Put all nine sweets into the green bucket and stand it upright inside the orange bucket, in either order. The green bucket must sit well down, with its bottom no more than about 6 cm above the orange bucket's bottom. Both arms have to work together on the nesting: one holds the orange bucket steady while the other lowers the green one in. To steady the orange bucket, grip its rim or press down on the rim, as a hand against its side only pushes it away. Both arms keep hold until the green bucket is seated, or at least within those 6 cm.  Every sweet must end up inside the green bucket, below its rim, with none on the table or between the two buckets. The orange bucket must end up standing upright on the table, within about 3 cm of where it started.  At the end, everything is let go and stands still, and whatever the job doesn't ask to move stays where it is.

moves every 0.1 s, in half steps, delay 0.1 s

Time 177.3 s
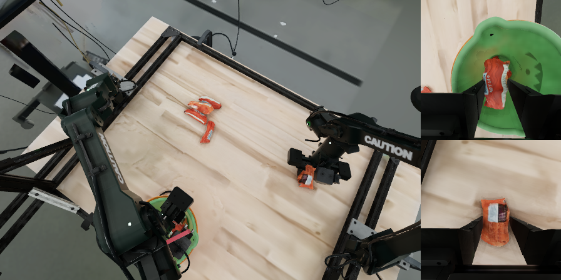C573 R578674270490592462404501528048 L472646237509599494440501420035

L499512498
L499508498
L500510500501500502490
L500514500
L501510497501500504490
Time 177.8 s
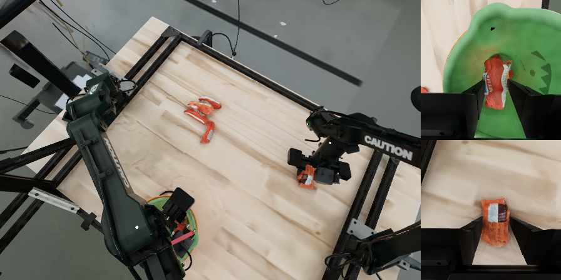C573 R578674270490592462404501528048 L472649237508600496440501420035

L500510500
L500510500502500503490
L499508498
L502504499500500500514
L500502500500500500513
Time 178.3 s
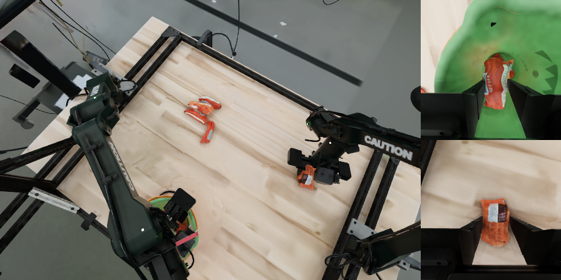C573 R578674270490592462404501528048 L472651237505600497440501420036

L500502500500500500511
hold
hold
hold
hold
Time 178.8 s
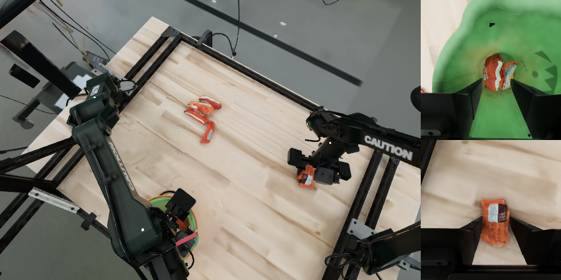C573 R578674270490592462404501528048 L472651237505600497440501420047

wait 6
R496470498502506499490 L501470502497500495500
R492440496503512498490 L499440503493500490500
R469416489503522498490 L505412518487500484509
R448410479503526498490 L509402535486498483509
R440426478504522499490 L512434543492498488505
R442446478503518501490 L512466543496498493500
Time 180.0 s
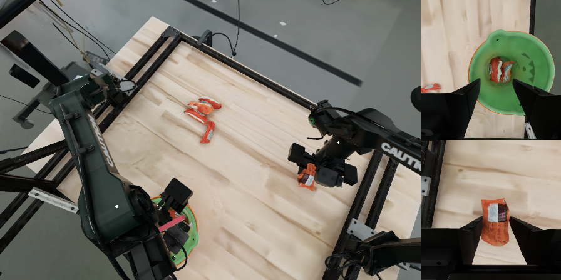C573 R570656268487594467410503544048 L473633242516598489441500419055

R445454479503518501490 L508486540497498495500
R462468487503512501490 L506490527
R463470484500512500490 L509492528
R453462483503514501490 L509498535498500497500
R442454478503518501490 L512498543
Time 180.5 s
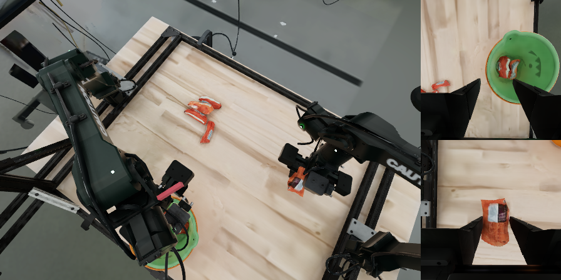C573 R558647264484595472416502554048 L475631251519597487441501419055

R463468484500512500490 L506498527
R463470484500514500490 L509500535498498497500
R452466482503520501490 L512502550497496495500
R461472485503518501490 L511500541
R462474487501518502490 L512502543498498497500
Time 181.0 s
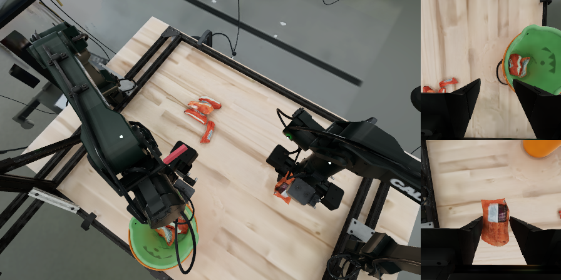C573 R547639259481595476425501566048 L478631261522597486443501418055

R453472483501522502490 L511506553498498497500
R438470476501528502490 L517510565497496495500
R437472477501528502490 L517510565497496495500
R437478477502526503490 L516512564495498496500
R436480476501528504490 L516514564495498496500
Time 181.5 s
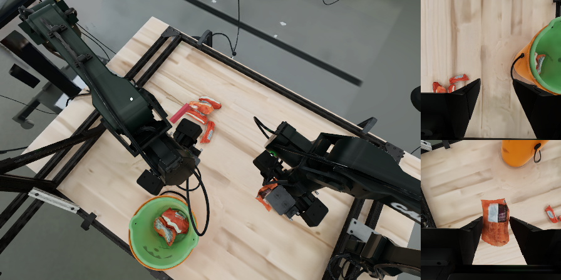C573 R534633255476596483440499580048 L482633276525595484445500416055

R436484476499528503490 L516516564497498495500
R436488476499528503490 L516518564498496497500
R433492475501526504490 L516522564498496497500
R434494477499528506490 L516522564495498496500
R434498477499528506490 L517524561497498495500
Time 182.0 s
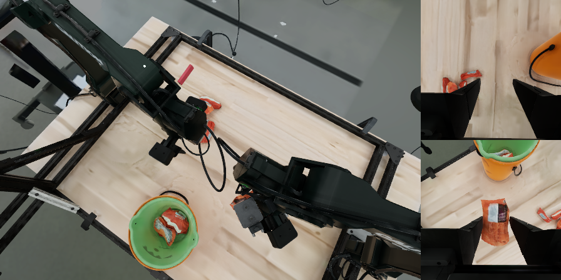C573 R517630249470595491461496592048 L485638292528594482447499415055

R434498477499528506490 L517526561497498495500
R433498475499526506490 L514528560497496495500
R435496474497526507490 L514528560495496496500
R435498474497526507490 L516526559
R433500475497526507490 L517526561497498495500
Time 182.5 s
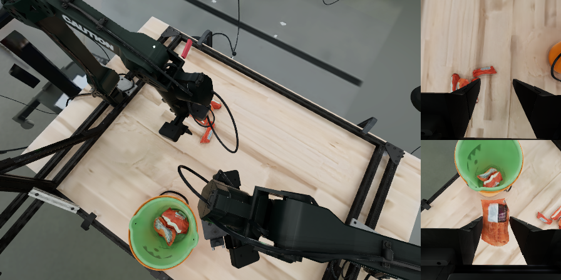C573 R501630242464593499483495598048 L489645308532593479450498414055

R433498475497526507490 L517526561497498495500
R436498476497526507490 L516528559497498495500
R434496477496526508490 L516526559497496495500
R434498477496526508490 L515528562498496497500
R436502476496526508490 L517528561495498496500
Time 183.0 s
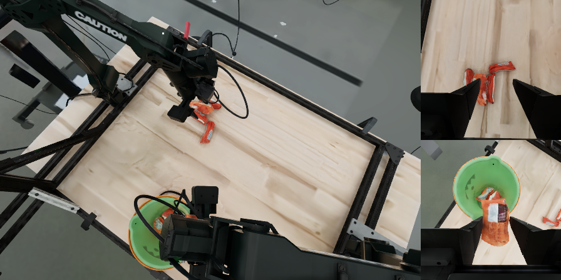C573 R484631236459591506506496600048 L493652323536591478452497412055

R436504476497526509490 L515530562
R440516478496522505490 L512526554498498497500
R443526480495518503490 L512522547498496497500
R467520491497510502490 L506514527
R481524493498506497490 L507508522498500497500
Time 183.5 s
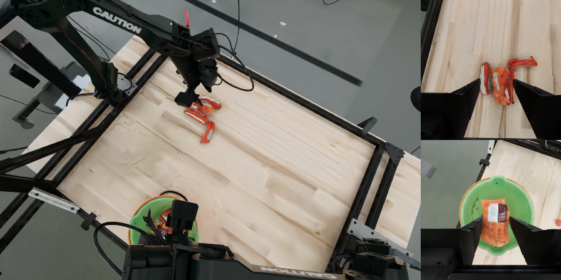C573 R471635231457590511523499597048 L496658336538589476454496411055

R483532492498504494490 L506508520
R486530493497504495490 L505508518499498498500
R492526496497502495490 L506506516
R494524499497502492490 L503506515497498499500
R496520498497500492490 L503506515
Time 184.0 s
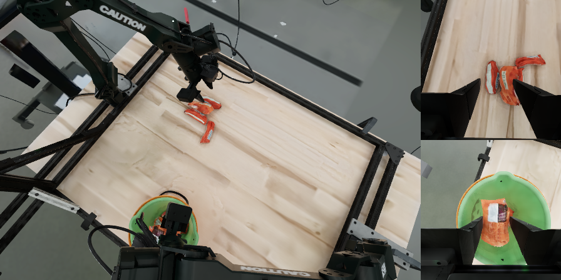C573 R468642230462592511525499597048 L497660340539589475454495411055

R498512497 L503500508
R499510498 L503502505
R500512500499500496490 L503502505
R500512500 L502502506499500498500
R500508500 L502500506
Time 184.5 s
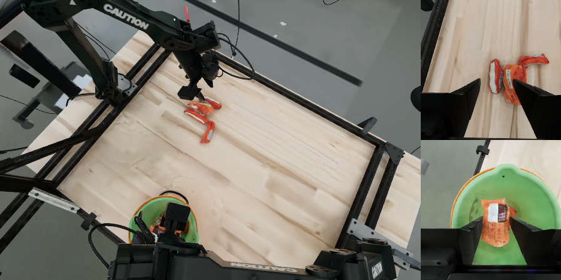C573 R468645230466593510525499597048 L497661341539588474454495411055

R500510500498500497490
R500512500
R500510500499500496490
R500506500499500496514
R499500498499500498511
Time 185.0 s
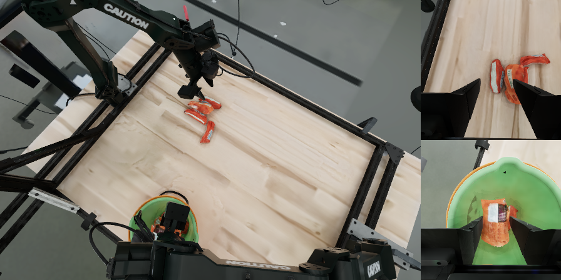C573 R468647230468594509525499597049 L497661342540588474454495411055

R502500499498500501509
hold
hold
hold
hold
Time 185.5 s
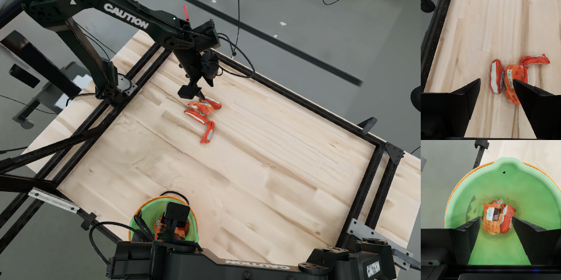C573 R468647230468594509525499597058 L497661342540588474454495411055

hold
hold
hold
R503472501502498506500 L499516503504502502500
R504442499502498513500 L496530505506504506500
R516426499502496518500 L494534506507506507500
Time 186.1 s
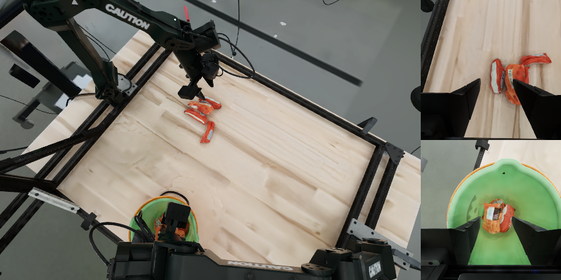C573 R468642230464593509525500597058 L497663342538589475453496412055

R526426499502496518500 L494530506506506508500
R529434500503496515500 L496526505506506506500
R539440498504496517500 L499522503
R550446500504496517500 L501520502
R555452497504494517500 L503518501
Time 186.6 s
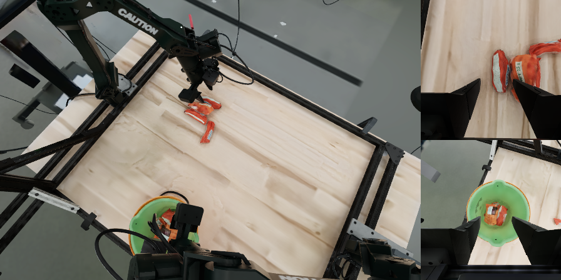C573 R477626229451586510521501598058 L496670343534591477450497414055

R555452497504496517522 L500514500
R557454498504496517522 L500512500
R558456497504496517513 L498512501
R558456497504496517500 L498512501
R560456496504496517500 L500508500
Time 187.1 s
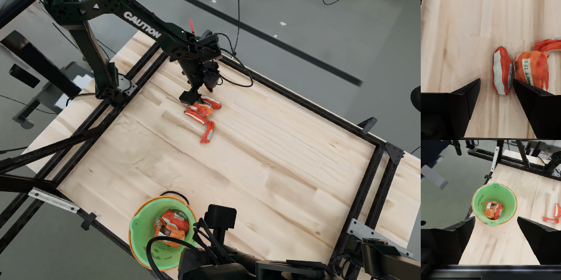C573 R491614229438578510517501599079 L496673343534591477450497414055

R561456498504496517500 L501508497
R559456499504496517500 L500506500501500502460
R561456498504496517500 L500502500500500500460
R555460497503498515500 L498502501500500500460
R537472497502498511500 L498502501498498501468
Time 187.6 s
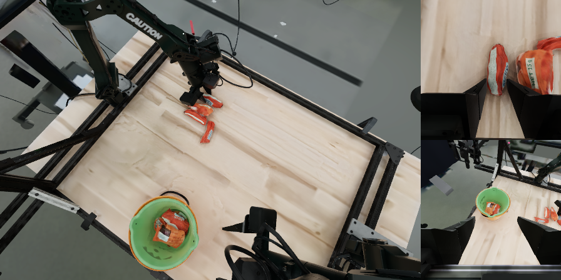C573 R505603228427568510514500599079 L496674343534591477450497414033

R529478500501498509500 L497502499499500503468
R529480500503498508500 L499500498500500500468
R528480498503498508500
R523484499502500506500
R518486502501500504500
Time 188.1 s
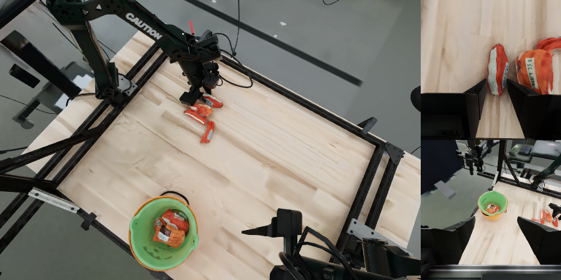C573 R512598227423563509512500599079 L496674343534591477450497414033

R514488500501500504500
R512492499
R510492501502500503500
R509490499
R509494499501500502500
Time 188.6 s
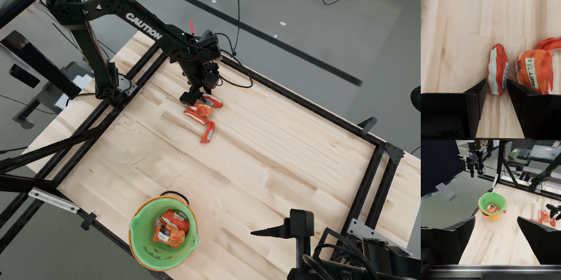C573 R515595227421561509512500599079 L496674343534591477450497414033

R508494502499498503500
R508494502
R506496501
hold
hold
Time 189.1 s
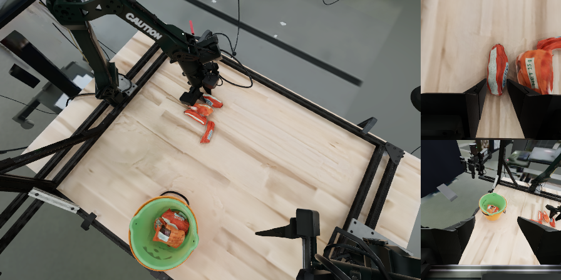C573 R516595227421560509511500599079 L496674343534591477450497414033

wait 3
L498470497501500502490
L498440494
L494416470502502503490
L492408448
L484412426503502501490
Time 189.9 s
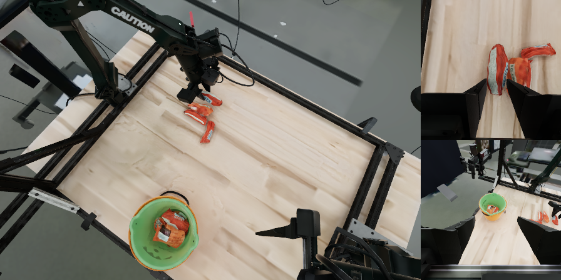C573 R516594227420560509511500599079 L495660337531592478449497414033

L479422415503502501490
L479426408503504501490
L481428410502502503490
L482434418
L483442427503502501490
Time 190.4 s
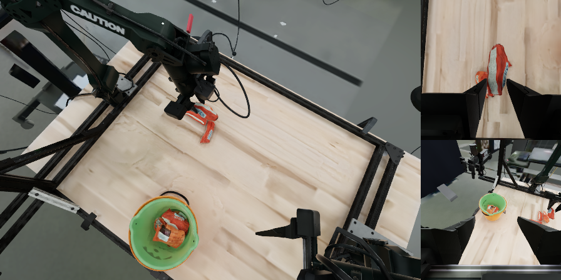C573 R516594227420560509511500599079 L490642316529594480447498415032

L486454435504502502490
L486460440
L487468441501502502490
L485472438502502503490
L484474433
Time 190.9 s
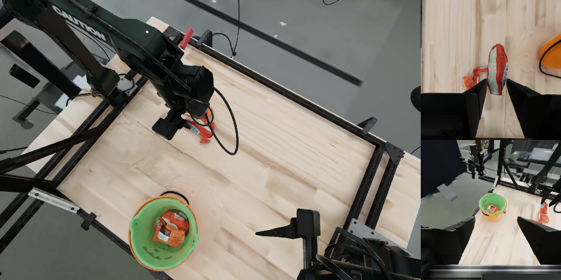C573 R516594227420560509511500599079 L486633300526595482445499417032

L486476432501502502490
L487482434502502503490
L487486434
L484490433502502503490
L483492432
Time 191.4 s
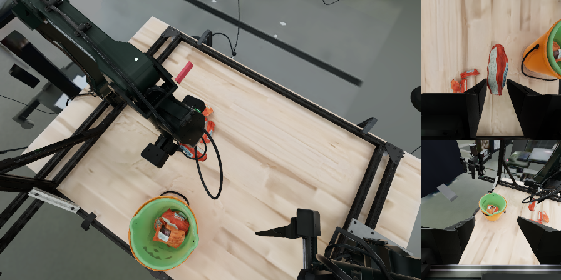C573 R516594227420560509511500599079 L482629283523596483444499417032

L484494433501502502490
L486496432504504502490
L485498431
L486498432502502503490
L484498433
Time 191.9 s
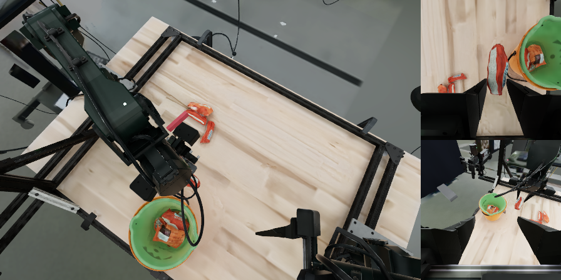C573 R516594227420560509511500599079 L477629266520597486442500418032

L486496432501502502490
L486496432501502502490
L486498432502502503490
L484506433502502503490
L485512438503502505490
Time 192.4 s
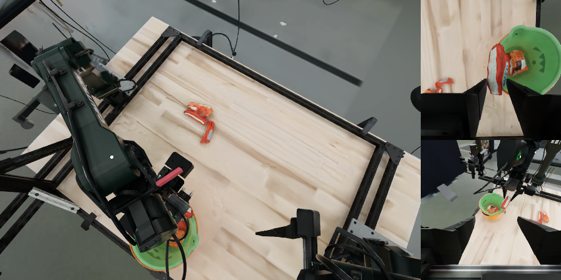C573 R516594227420560509511500599079 L473630249517598488441501420032

L492508462
L496516476503500505490
L496524476503502505490
L496524479503502505490
L497522488503500505490
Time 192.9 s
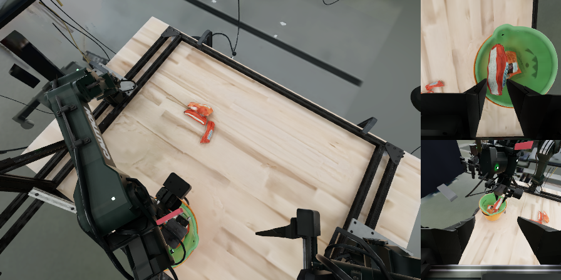C573 R516594227420560509511500599079 L471636242513599492439501420032

L500518493503500508490
L501518494503500508490
L501510497
L501506497501500502490
L502508499502500503490
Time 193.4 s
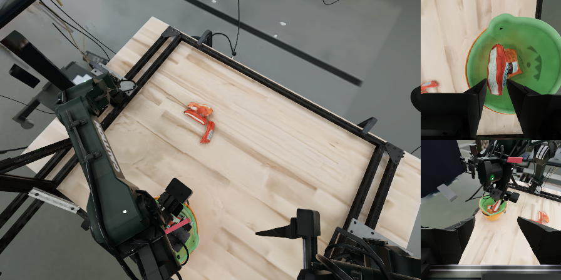C573 R516594227420560509511500599079 L471640241508599494440500420032

L502508499
L500508500501500502490
L499506498502500503490
L501506497
L501506497502500503490
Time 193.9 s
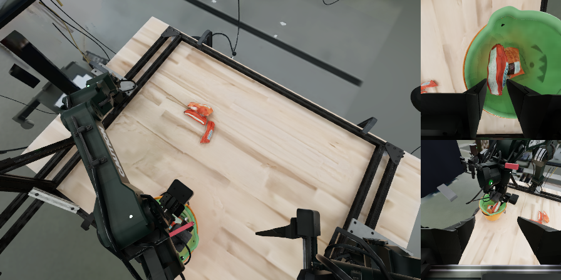C573 R516594227420560509511500599079 L471642241506600497440501420032

L502504499501500502514
L502500499500500500512
L502498499499500498510
hold
hold
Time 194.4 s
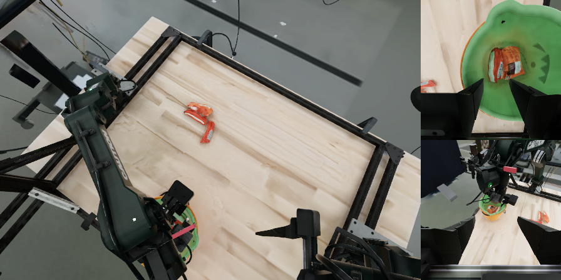C573 R516594227420560509511500599079 L471643241505600498440501420043

hold
L502496499
hold
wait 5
L501468502494500494500
L499438503487500487500
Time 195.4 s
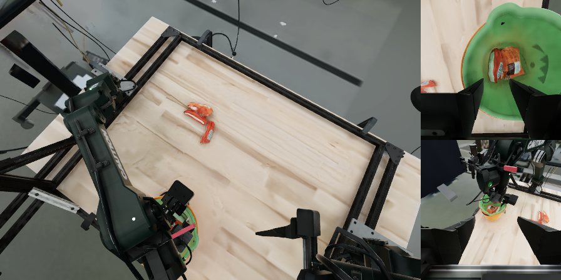C573 R516594227420560509511500599079 L471642241506600497440501420043

L507424524485498481523
L511428545488498482523
L516458564492496488514
L517482568496496493500
L517500568498496497500
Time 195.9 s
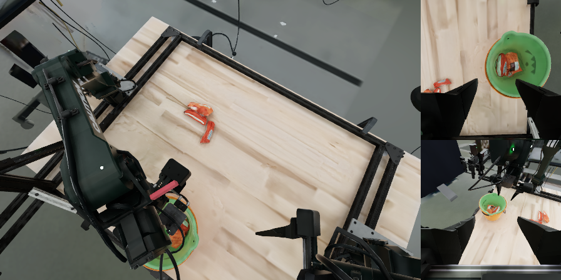C573 R516594227420560509511500599079 L474627252518597487442500418066

L517502568501496497500
L516502571501496497500
L516502571501496497500
L515506569499496498500
L515508569499496498500
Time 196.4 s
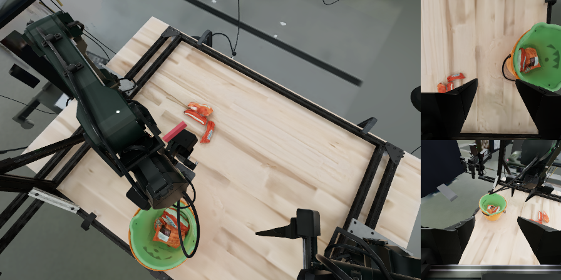C573 R516594227420560509511500599079 L479627269522597487445501417066

L515514569501494497500
L517514568
L517518568499496498500
L516520567499496498500
L516524564
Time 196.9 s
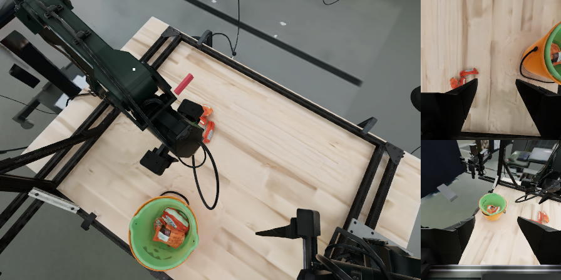C573 R516594227420560509511500599079 L483630287524596487448501414066

L515528562501496497500
L513534563501496497500
L514534560499496498500
L514536560499496498500
L514538558499496498500
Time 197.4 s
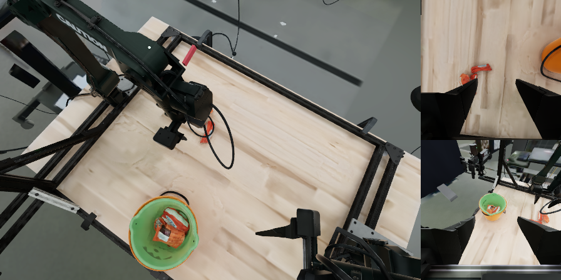C573 R516594227420560509511500599079 L486638303526596488452502412066

L513542556499496498500
L512546554499496498500
L514546553498496497500
L512546554499496498500
L512546554499496498500
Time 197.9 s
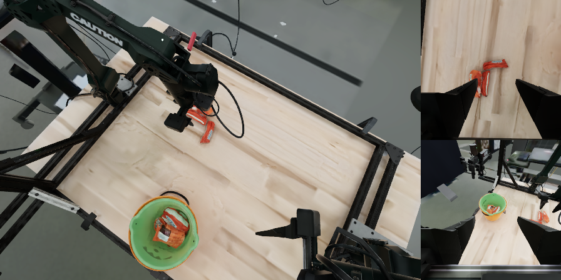C573 R516594227420560509511500599079 L490649317528595487455501410066

L511544553499496498500
L508528531
L506526527499498498500
L507526529
L507526529500498500500
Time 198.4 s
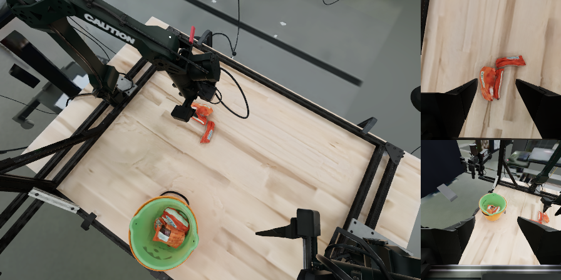C573 R516594227420560509511500599079 L492657327530594487458501409066

L504520521500498500500
L503518519
L502516518499496498500
L501510509
L502508506
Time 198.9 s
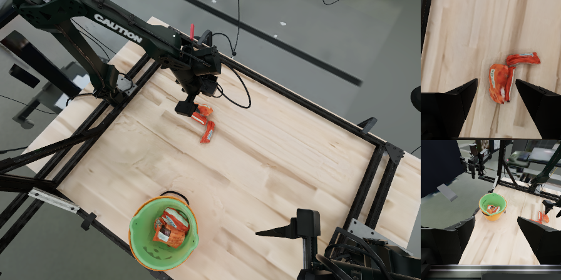C573 R516594227420560509511500599079 L493660331532594488460502409066

L503508508
L501510509
L501506509
L500508507
L500508507498498501500
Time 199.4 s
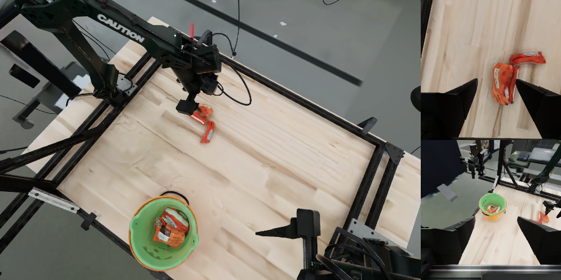C573 R516594227420560509511500599079 L493662333532594488460501408066

L500508507
L499504503
L498504501
hold
hold
